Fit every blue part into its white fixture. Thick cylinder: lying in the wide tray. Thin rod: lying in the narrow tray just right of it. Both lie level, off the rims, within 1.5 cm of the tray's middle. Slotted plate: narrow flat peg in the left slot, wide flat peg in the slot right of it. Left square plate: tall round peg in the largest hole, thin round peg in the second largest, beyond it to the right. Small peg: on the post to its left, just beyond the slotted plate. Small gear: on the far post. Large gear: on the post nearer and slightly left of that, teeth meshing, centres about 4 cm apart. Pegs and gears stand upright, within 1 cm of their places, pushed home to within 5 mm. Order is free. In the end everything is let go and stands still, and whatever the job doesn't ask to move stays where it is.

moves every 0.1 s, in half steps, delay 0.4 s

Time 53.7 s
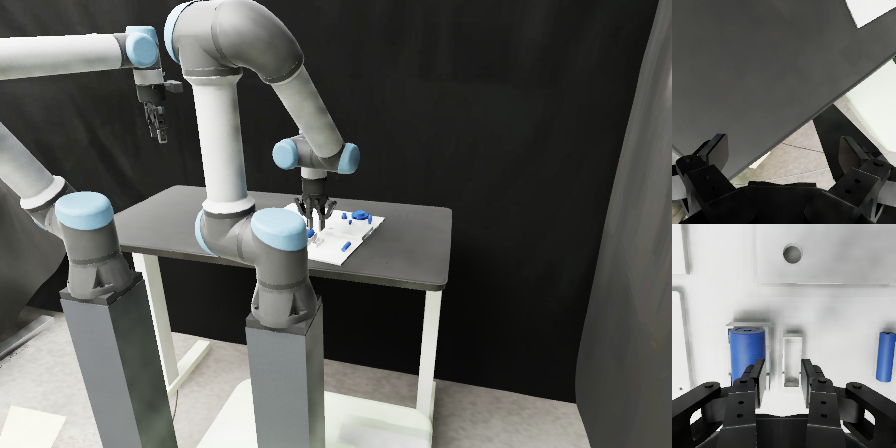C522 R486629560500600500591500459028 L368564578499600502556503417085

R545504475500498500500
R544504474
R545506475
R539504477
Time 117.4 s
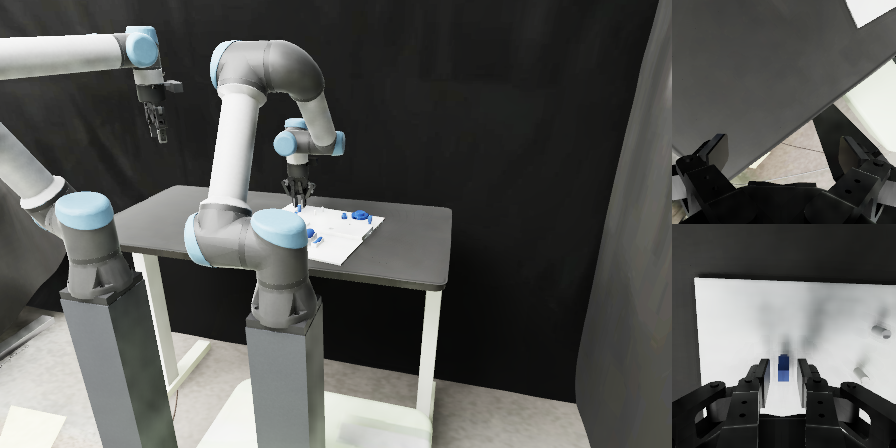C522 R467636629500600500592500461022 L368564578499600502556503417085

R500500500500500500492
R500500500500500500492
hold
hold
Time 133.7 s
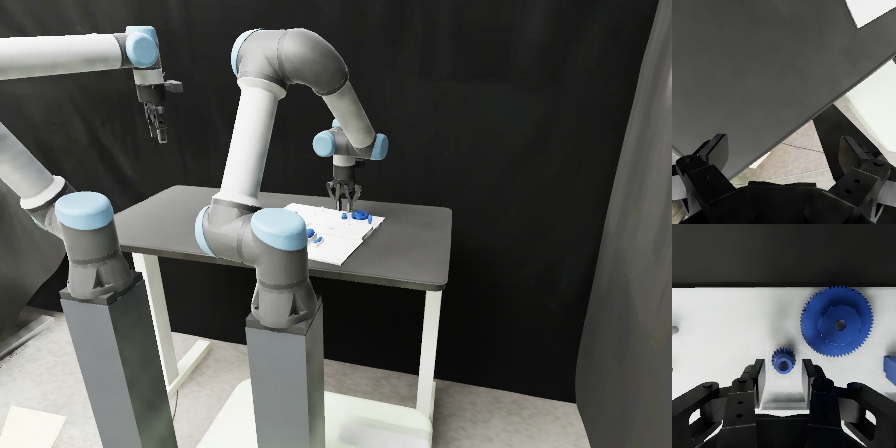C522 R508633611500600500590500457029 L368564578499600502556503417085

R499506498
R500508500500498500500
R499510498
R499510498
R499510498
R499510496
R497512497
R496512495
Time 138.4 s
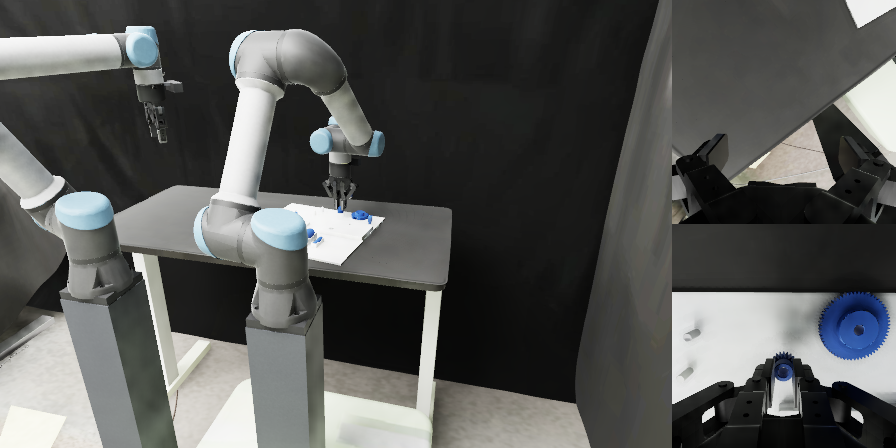C522 R503631615500600499591500458014 L368564578499600502556503417085

R462488531
R463490530
R470492524
R472494524
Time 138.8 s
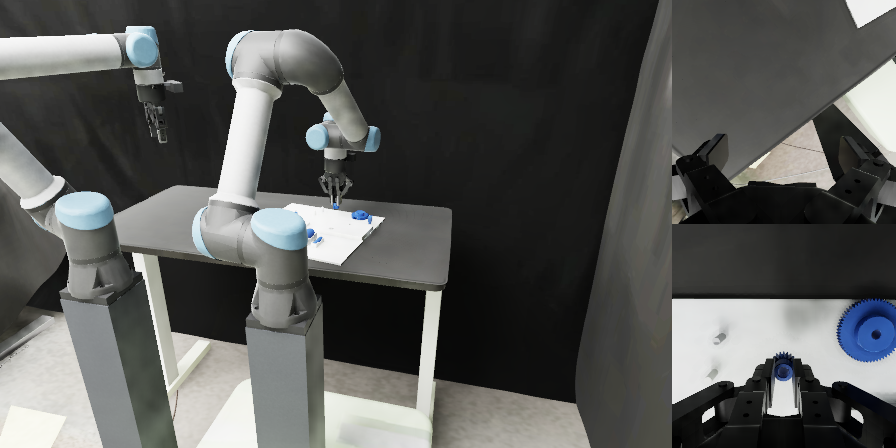C522 R499629619500600500591500458014 L368564578499600502556503417085

R473496521
R473498521
R474498519
R476500518
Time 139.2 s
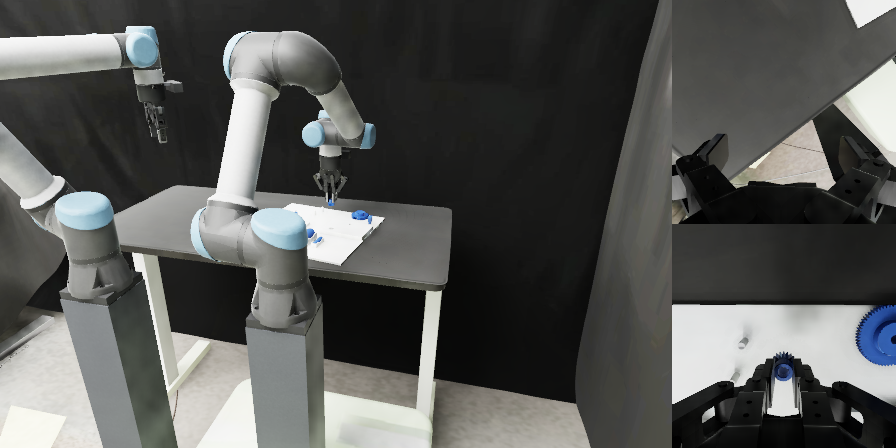C522 R495627622500600500591500458014 L368564578499600502556503417085

R478500517
R481500514
R483502512
R485502511
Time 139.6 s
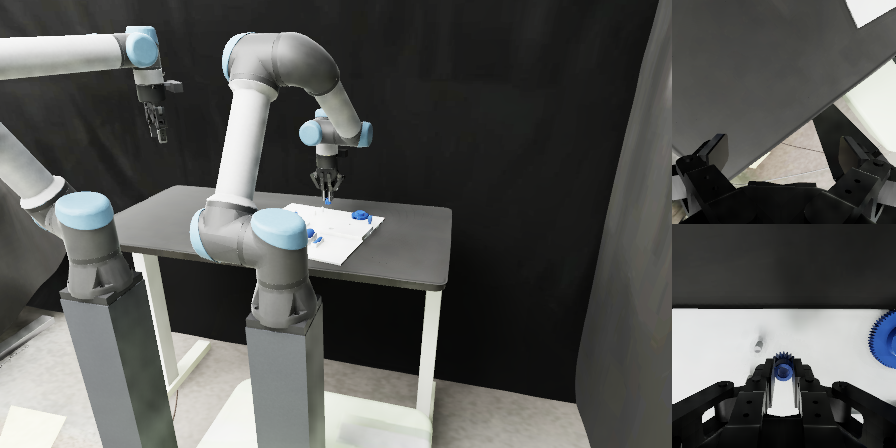C522 R492627625500600500591500458014 L368564578499600502556503417085

R484504509
R486504509
R486504509
R490504507
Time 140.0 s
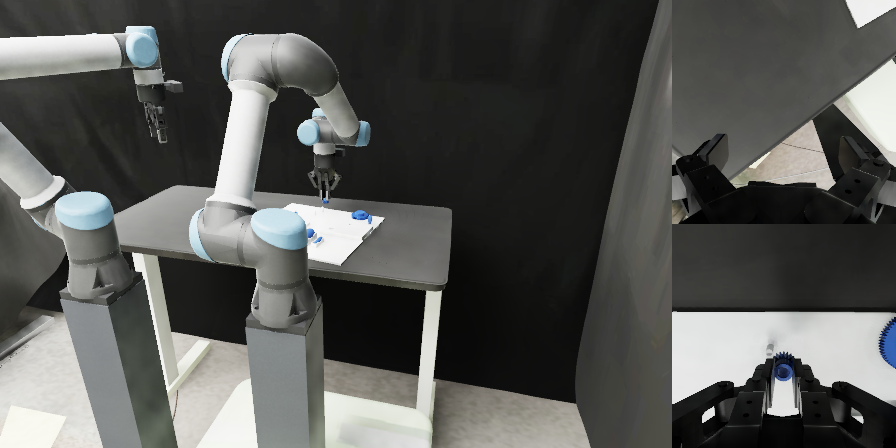C522 R490627626500600500591500458014 L368564578499600502556503417085

R491504505
R493506504
R493506504
R495508504
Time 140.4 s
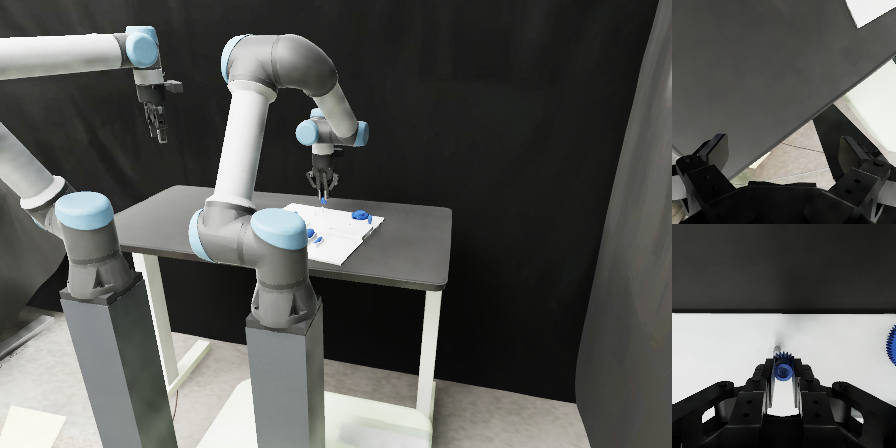C522 R489627627500600500591500458014 L368564578499600502556503417085

R496508501
R496508501
R498508501
R498510501
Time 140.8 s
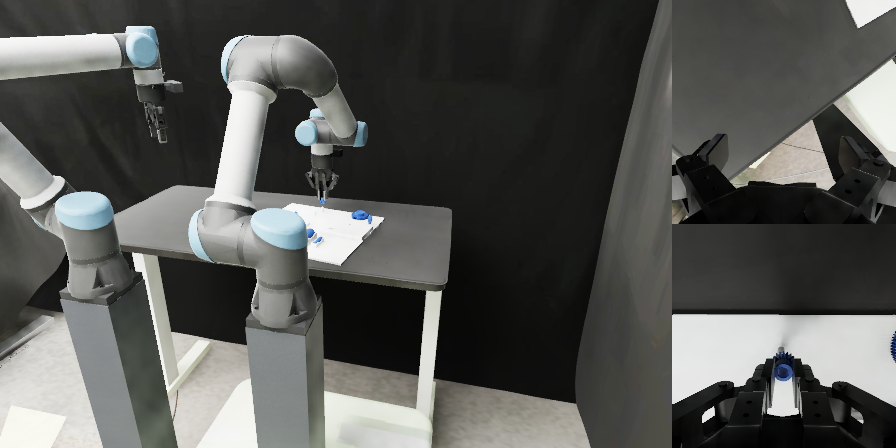C522 R488628628500600500591500458014 L368564578499600502556503417085

R497510499
R497512499
R497512499
R497512497
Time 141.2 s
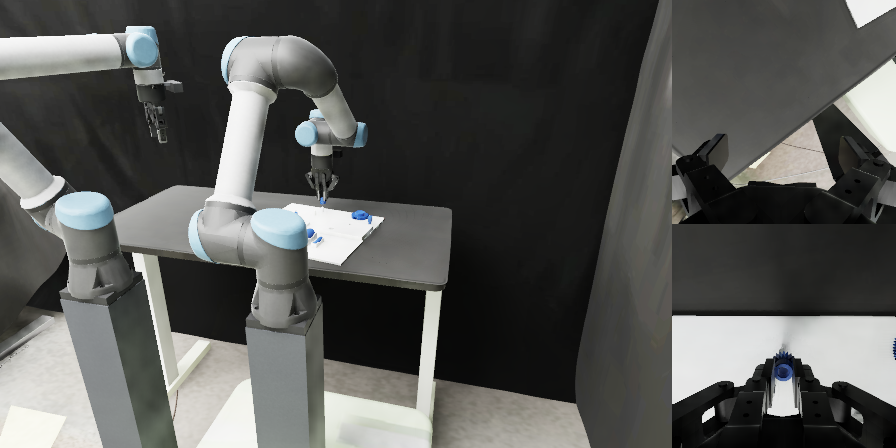C522 R488629628500600500591500458014 L368564578499600502556503417085

R497514497
R497512497
R497510497
R497508497
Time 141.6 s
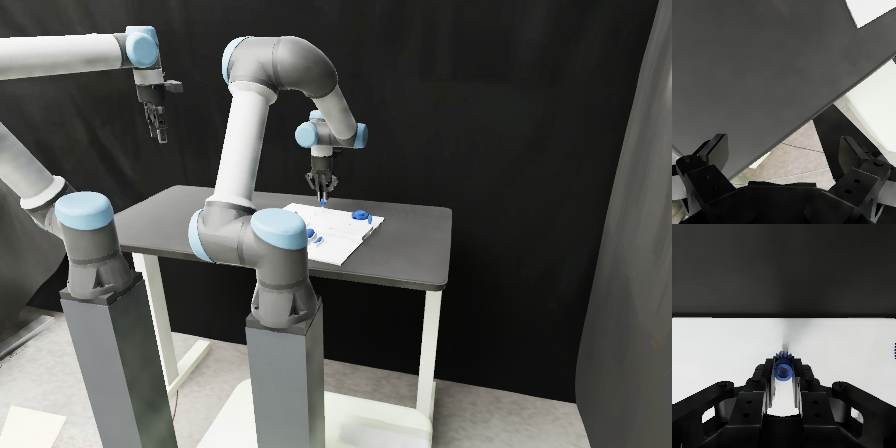C522 R488629628500600500591500458014 L368564578499600502556503417085

R496506495
R496506495
R497504497
hold
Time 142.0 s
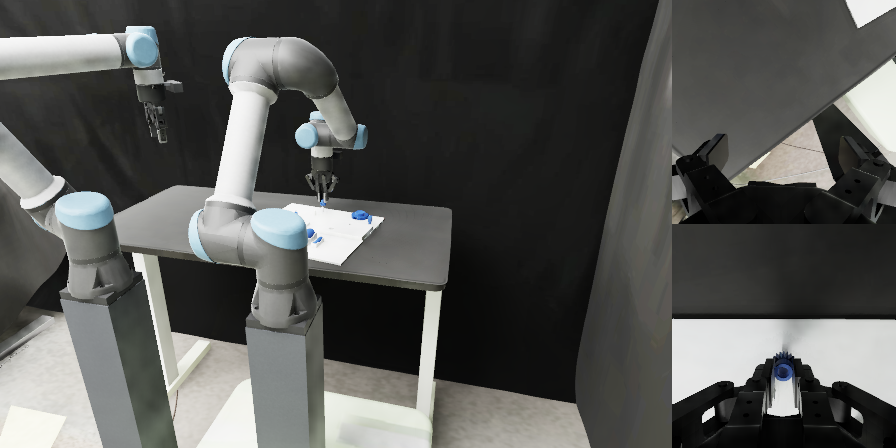C522 R488630628500600500591500458014 L368564578499600502556503417085

hold
hold
hold
hold
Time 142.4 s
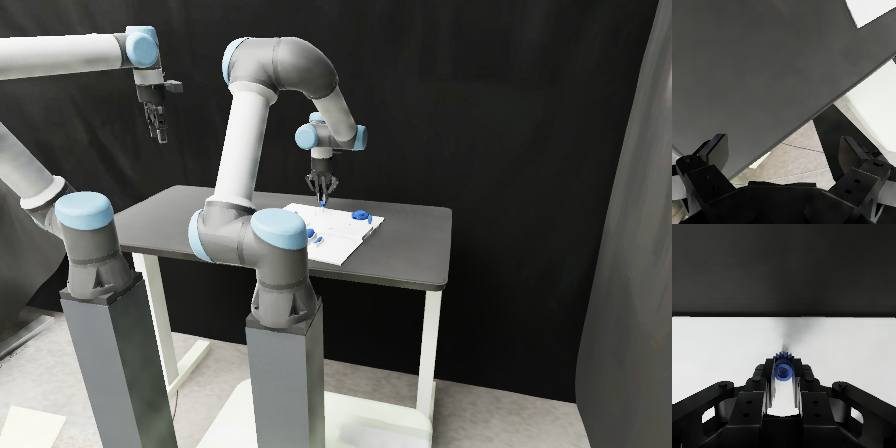C522 R488631628500600500591500458014 L368564578499600502556503417085

R500500500
R500502500
R500504500
R500504500
R500506500
R500508500
R500508500
R500508500
R500508500
R500506500
R500504500
hold
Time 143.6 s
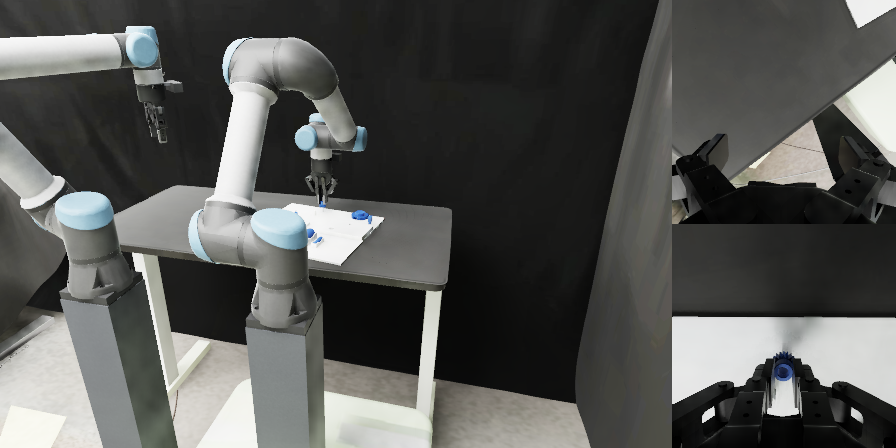C522 R488632628500600500591500458014 L368564578499600502556503417085

hold
hold
R500502500
R500504500
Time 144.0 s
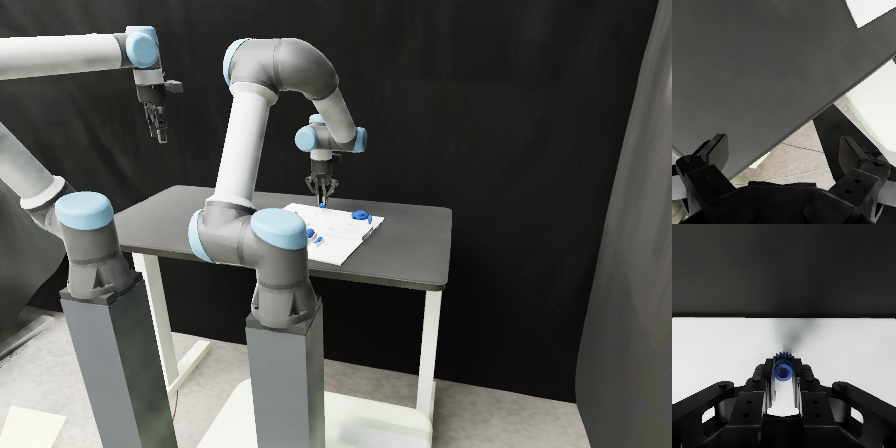C522 R488633628500600500591500458014 L368564578499600502556503417085

R500506500
R500508500
R500506500
R501508502
R501508502
R500508500
R500506500
R500506500
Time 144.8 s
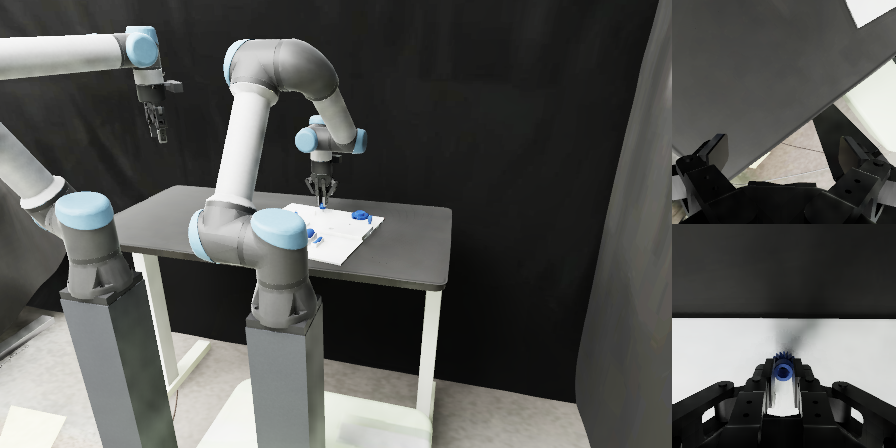C522 R488634628500600500591500458014 L368564578499600502556503417085

R500506500
R500508500
R500508500
R500508500
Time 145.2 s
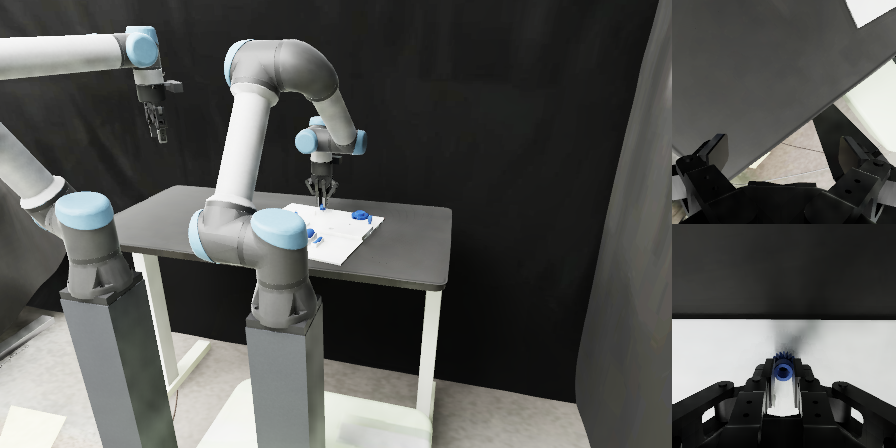C522 R488635628500600500591500458014 L368564578499600502556503417085

R500508500
R500508500
R500506500
R500504500
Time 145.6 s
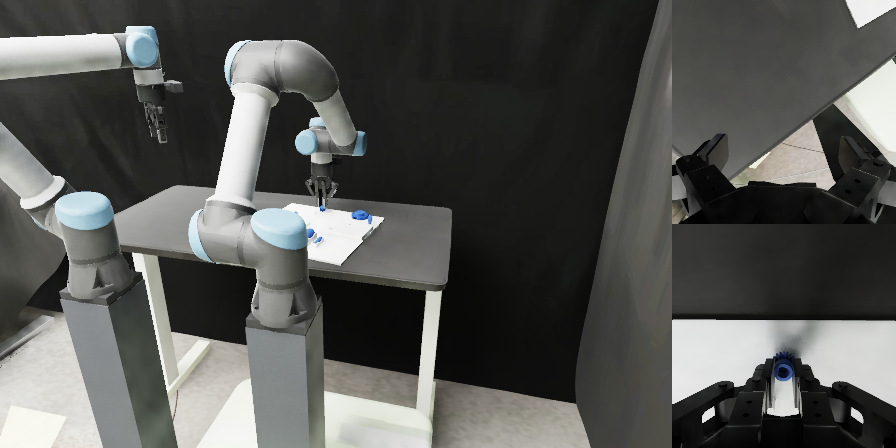C522 R488636628500600500591500458014 L368564578499600502556503417085

hold
hold
hold
hold
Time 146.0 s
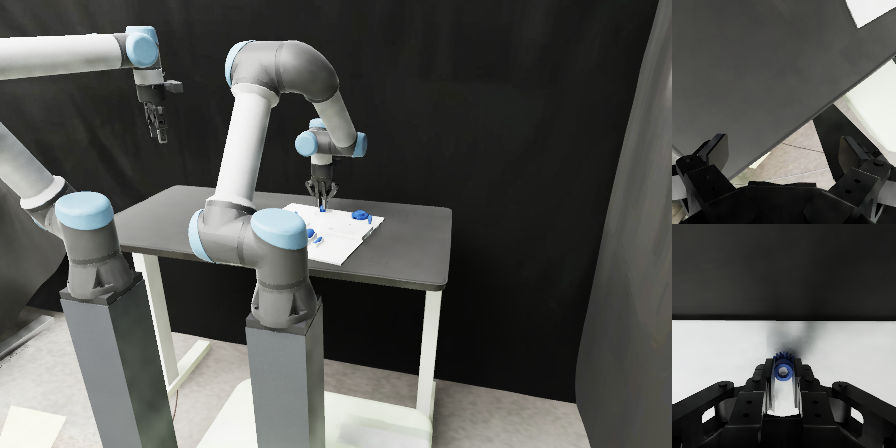C522 R488636628500600500591500458014 L368564578499600502556503417085

R500500500500500500514
R500500500500500500512
R500500500500500500512
R500500500500500500512
R500500500500500500505
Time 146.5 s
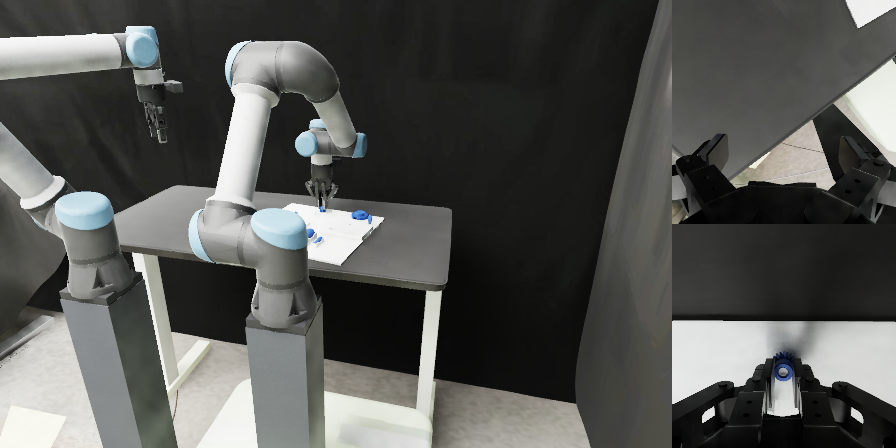C522 R488637628500600500591500458014 L368564578499600502556503417085

hold
hold
hold
R500488500
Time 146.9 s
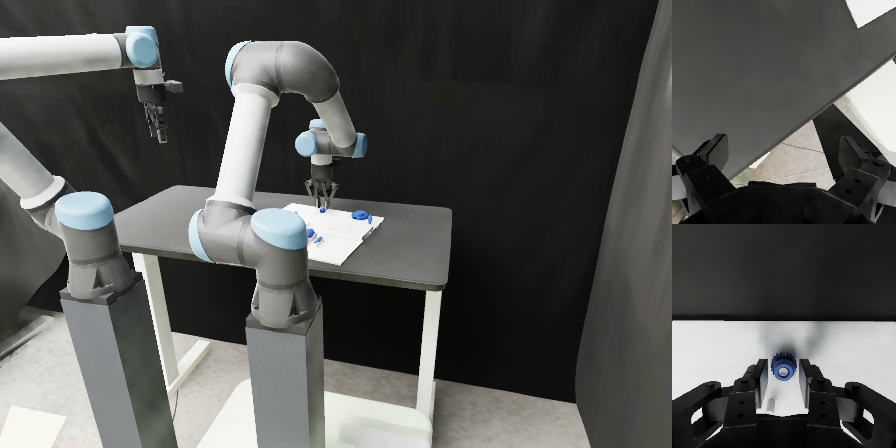C522 R488637628500600500591500458025 L368564578499600502556503417085

R500476500
R508474498
R516470497
R527472493502500499522
R537474490502500499522
R543476489502500499522
R546478486502500499522
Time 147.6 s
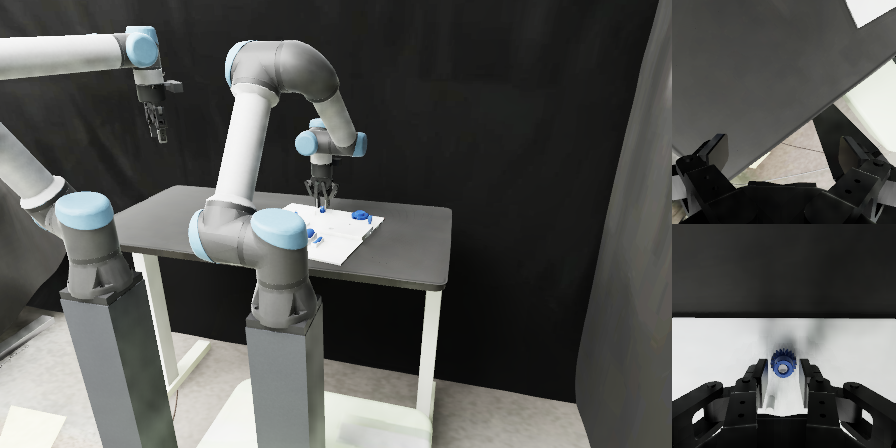C522 R488635627500600499591500458025 L368564578499600502556503417085

R540482487502500499508
R542484487
R542484487
R545486484
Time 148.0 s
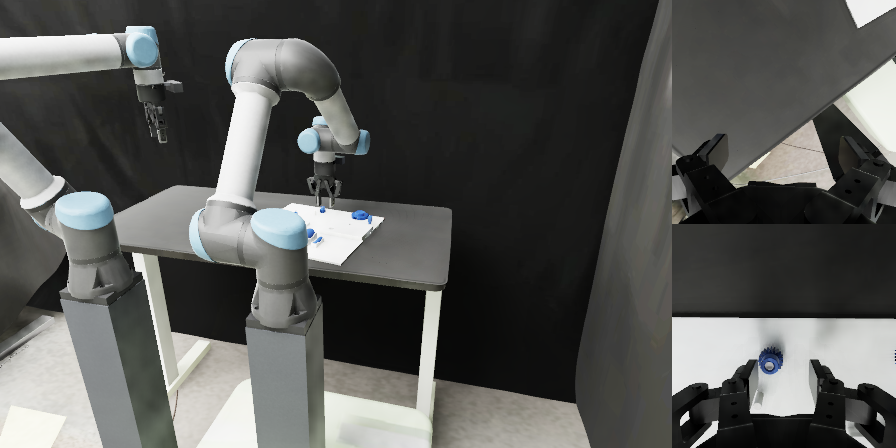C522 R492634626500600499591500458047 L368564578499600502556503417085

R547486483
R549486482
R551486482
R551486482
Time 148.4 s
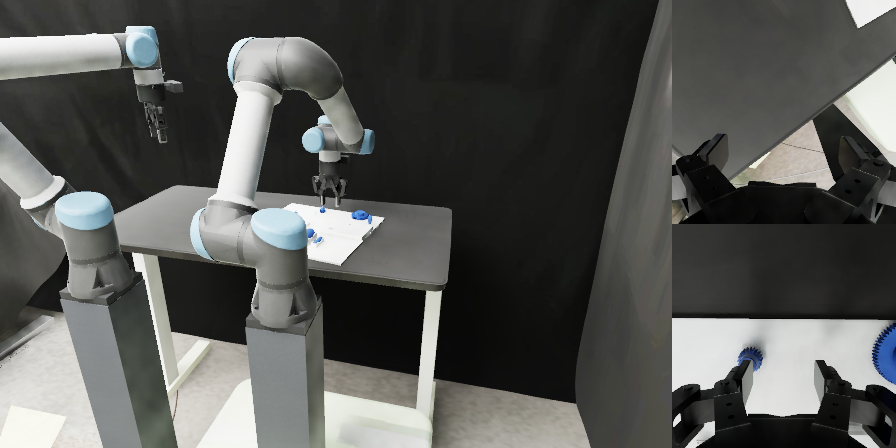C522 R496633624500600499591500458047 L368564578499600502556503417085

R549486482
R547488483
R547488483
R549490482
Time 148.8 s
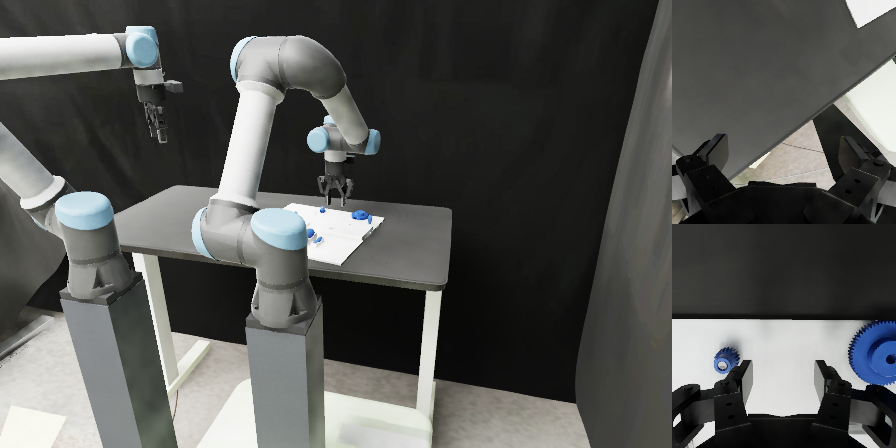C522 R502632622500600499591500458047 L368564578499600502556503417085

R550490484
R548490485
R546490486
R542490487
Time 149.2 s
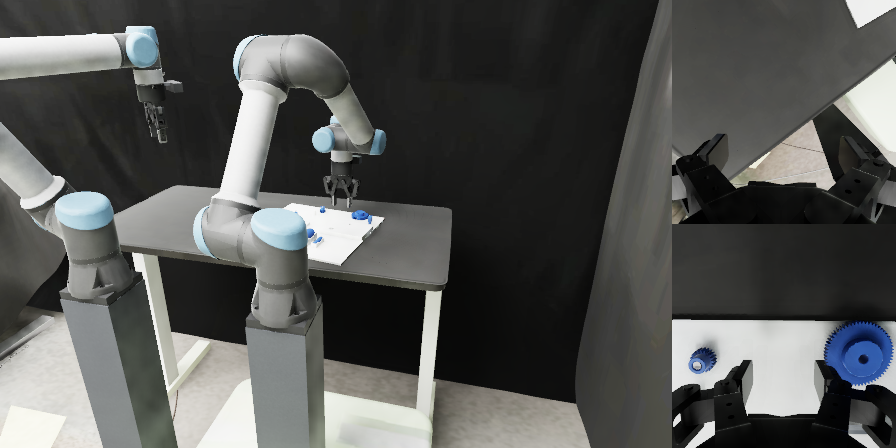C522 R507632620500600499591500458047 L368564578499600502556503417085

R538490486
R532490490
R529492491
R527492492
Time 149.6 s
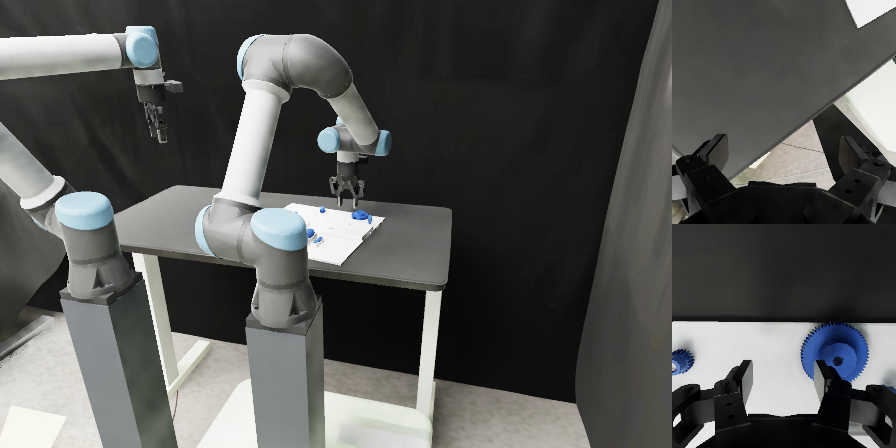C522 R512632618499600499591500458047 L368564578499600502556503417085

R525494492
R525494492
R523494493
R521492493
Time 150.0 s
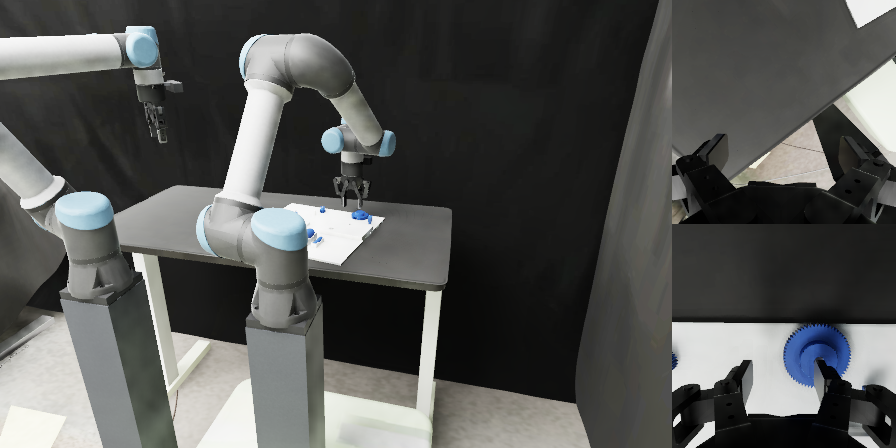C522 R515632617499600499591500458047 L368564578499600502556503417085

R519492494
R519492494
R518492496
R516492497
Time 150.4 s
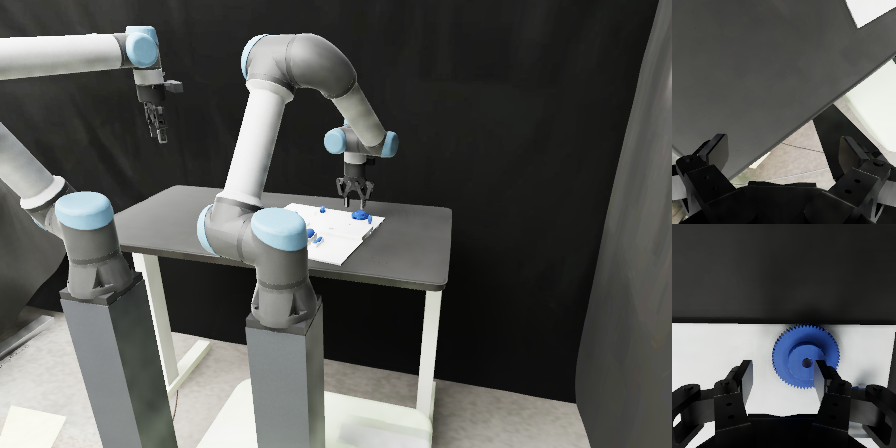C522 R517633616499600499591500458047 L368564578499600502556503417085

R514492498
R512494498
R512494498
R511496496
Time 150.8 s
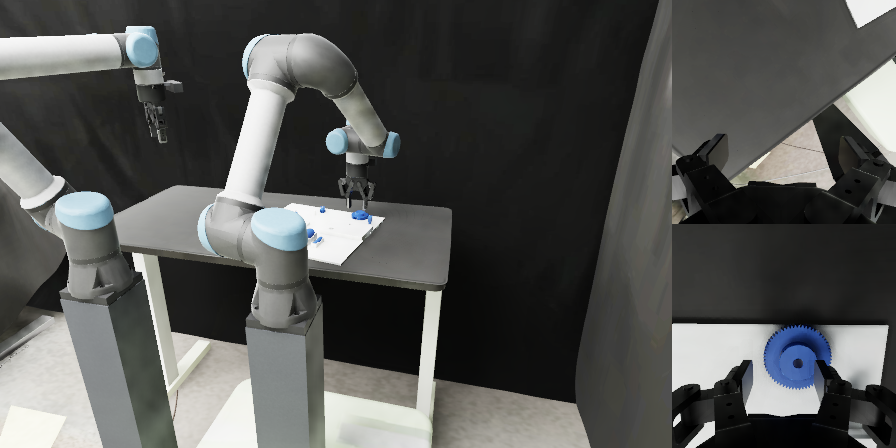C522 R519633615499600499591500458047 L368564578499600502556503417085

R511496496
R511498496
R511498496
R510496497
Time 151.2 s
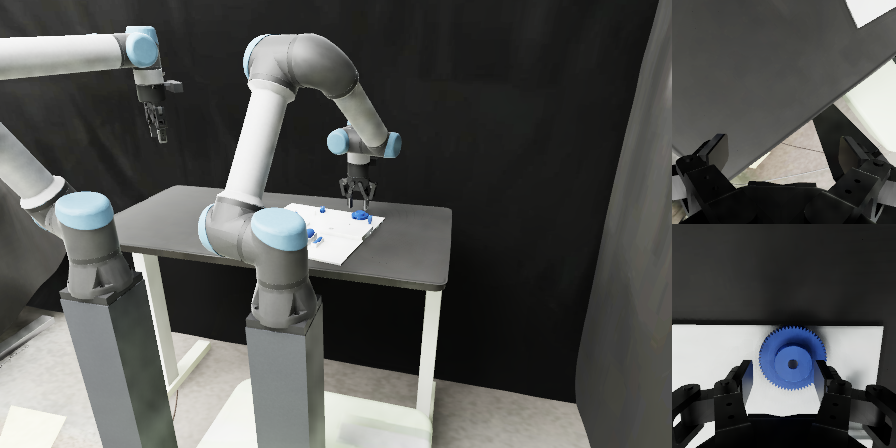C522 R520633615500600499591500458047 L368564578499600502556503417085

R508498498
R506500498
R506502500
R506504500
